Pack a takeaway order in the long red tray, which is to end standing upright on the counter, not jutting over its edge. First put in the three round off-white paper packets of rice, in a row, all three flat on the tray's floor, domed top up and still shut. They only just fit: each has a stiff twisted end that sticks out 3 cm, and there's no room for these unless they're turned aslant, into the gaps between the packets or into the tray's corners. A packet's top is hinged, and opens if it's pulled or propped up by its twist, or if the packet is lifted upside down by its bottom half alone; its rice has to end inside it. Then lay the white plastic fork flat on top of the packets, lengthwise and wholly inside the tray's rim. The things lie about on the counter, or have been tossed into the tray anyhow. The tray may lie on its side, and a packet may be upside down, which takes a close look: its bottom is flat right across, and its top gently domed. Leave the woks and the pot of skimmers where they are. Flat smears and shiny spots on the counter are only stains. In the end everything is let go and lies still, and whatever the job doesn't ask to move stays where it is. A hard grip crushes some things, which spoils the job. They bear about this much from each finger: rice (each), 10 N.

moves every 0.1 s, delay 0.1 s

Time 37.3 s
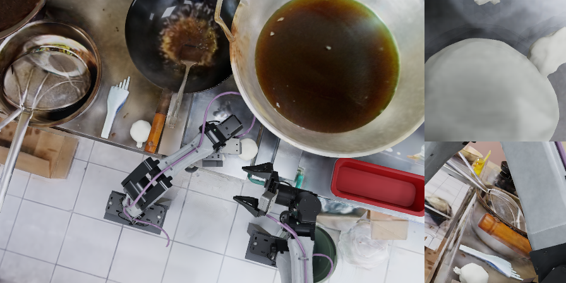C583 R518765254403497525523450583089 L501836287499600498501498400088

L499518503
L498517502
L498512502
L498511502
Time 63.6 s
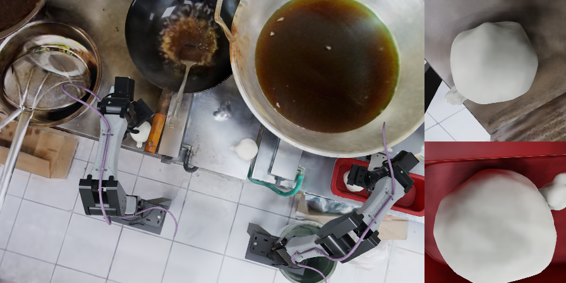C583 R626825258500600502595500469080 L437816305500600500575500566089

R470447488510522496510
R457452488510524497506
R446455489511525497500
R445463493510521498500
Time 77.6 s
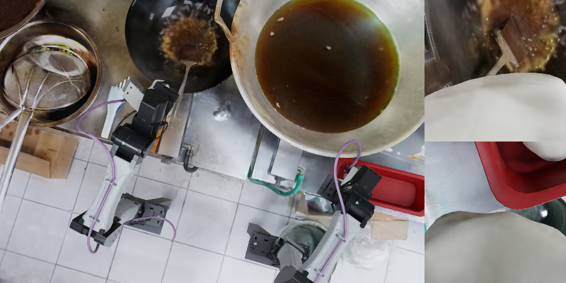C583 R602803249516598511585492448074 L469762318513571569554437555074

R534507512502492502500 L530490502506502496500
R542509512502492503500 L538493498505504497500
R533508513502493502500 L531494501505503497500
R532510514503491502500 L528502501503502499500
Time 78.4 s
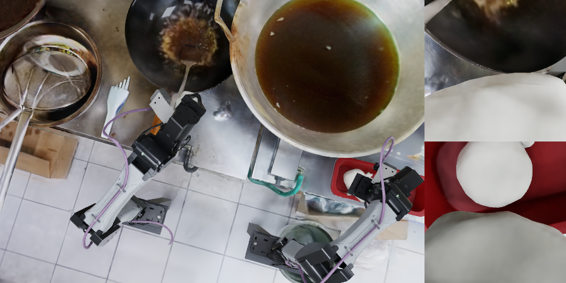C583 R623806251511599511589495455074 L487762310524571566559435548074

R532513511506490502500 L524524495497503505500
R539515512507490502500 L528530490496504507500
R532515510506492502500 L522529494496503507500
R532516510506491502500 L517535495495502508500
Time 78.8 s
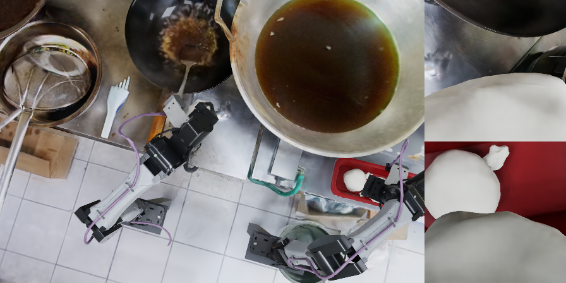C583 R636810251509599514592497461074 L496768304527575560565440547074

R534515511507490501500 L514539495494501509500
R540517511508489501500 L516545491493502511500
R531516508507491501500 L514539494495502510500
R516513509506493502500 L511541495494501510500
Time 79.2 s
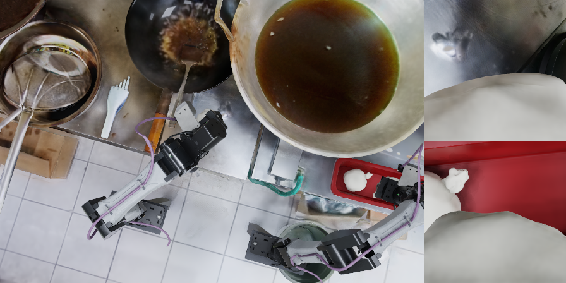C583 R647814251509598518595498468074 L501778299523582553571449548074

R504507512505495502500 L509542495494500510500
R500505512505496502500 L510548491492501511500
R500505511504497502500 L508542494494501510500
R500507510503498502500 L507543493493500510500
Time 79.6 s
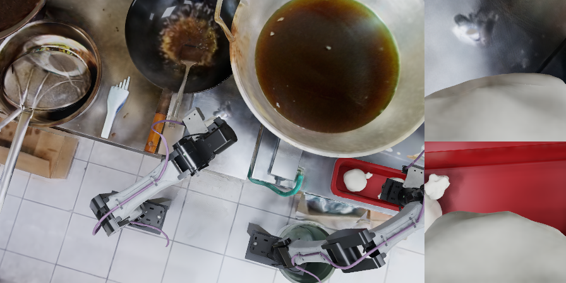C583 R649814251508598520595498470074 L503788295517587546576459550074

R500507510503499502500 L508544492492499509500
R500506509503499502500 L509551488490499510500
R500504507 L506545490491499509500
R500502505 L505546489490498508500
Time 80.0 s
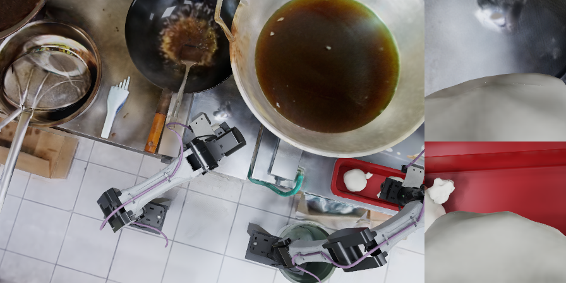C583 R648816252506597522596501471074 L506798292510592539579469553074

R500500503 L505547489489497507500
R500499502 L507554486487497508500
L506547489489497507500
L508547489488495506500
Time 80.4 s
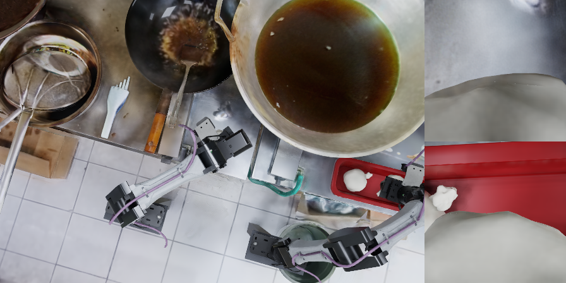C583 R648815253506597523596501472074 L507809288504596529579480558074

L509547490487493505500
L510549490486492504500
L515551493483489502500
L520548495481486499500
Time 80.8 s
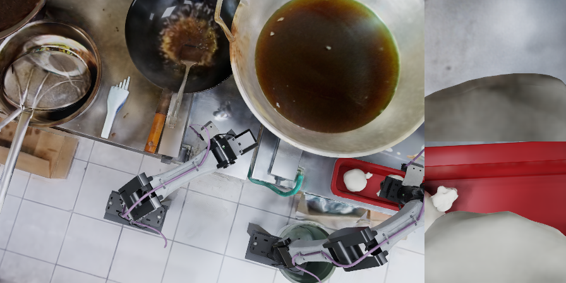C583 R648815253506597523596501472074 L510822285498599516576491565074

L520546499484486498500
L515543501487488498500
L509538501490491498500
L506527501494494499500
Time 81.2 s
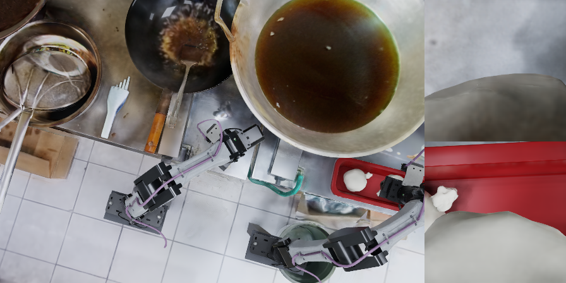C583 R648815253506597523596501472074 L515833284500600503568498573074

L502526502496496500500
L499527501497497501500
L496529501497498502500
L493531500497498503500
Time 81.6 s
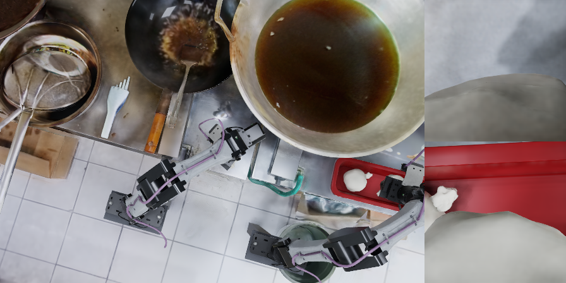C583 R648815253506597523596501472074 L518835285503600502566496575074

L492528499497499504500
L493526500497499504500
L493526500497499503500
L492527499497499504500
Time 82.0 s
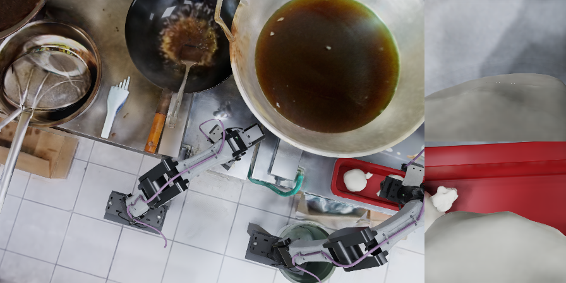C583 R648815253506597523596501472074 L518838285503600502566496575074

L491528499497499504500
L491525499497499504500
L491522499497499504500
L491519499497499504500
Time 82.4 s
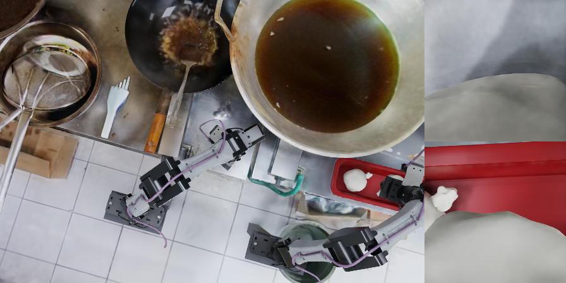C583 R648815253506597523596501472074 L518840285503600502566496575074

L490519499497499504500
L490519499497499504515
L490519499497499504515
L491517498497499504509
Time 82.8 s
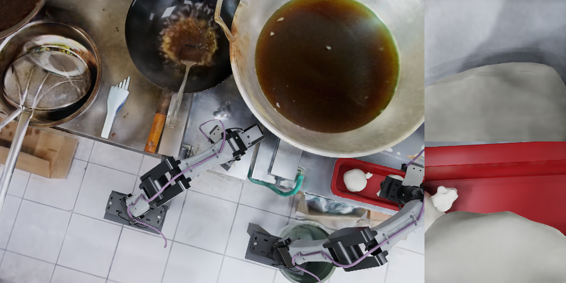C583 R648815253506597523596501472074 L518842285503600501566497575088

L494511498498499503500
L496505498
L497502498
L498501498
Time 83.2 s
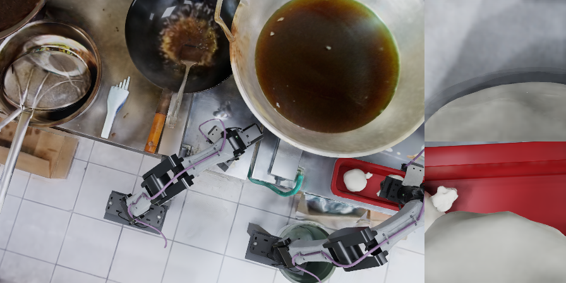C583 R648815253506597523596501472074 L517845285501600500565500576089

L498500498
L498500499
L498500499
L498500499
L498500499
L498500499
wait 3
R498515502498500500500
R497530503497500501500
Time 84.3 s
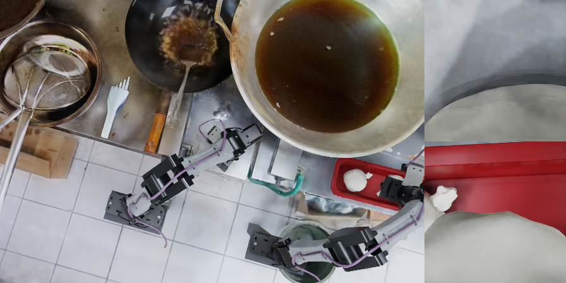C583 R649815253506597523596501472074 L516845285500600499565500576089

R496531503497500502500
R495538502497500502500
R497542500498501502500
R497535499
